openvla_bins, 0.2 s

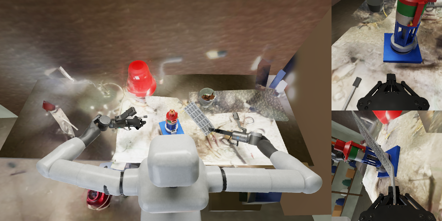R 282 119 1120, -86 -17 48, 46 12 88, 3. L -134 77 1139, 82 2 57, 33 81 -49, 0. Camera 1135, -1 -52 -86

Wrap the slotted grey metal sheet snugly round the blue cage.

116 60 128 186 143 92 0 128 128 128 128 128 128 0
